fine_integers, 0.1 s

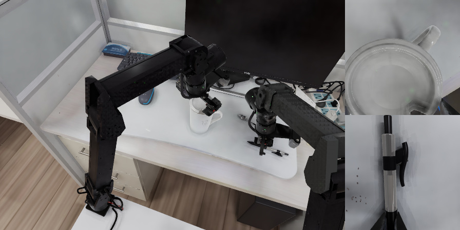R 351 -157 72, -2 -26 -97, -100 4 1, 10. L 350 90 193, 20 -11 -97, -52 -85 -1, 86. Camera -125 8 754, 57 21 -79, 34 -94 0
35051,-15662,7154,20398,-21143,2583,986,35003,9033,19323,29556,-8363,3406,8650

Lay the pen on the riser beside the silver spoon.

34955,-15757,6954,20372,-21065,2534,0,34961,8989,19349,29523,-8451,3372,4605
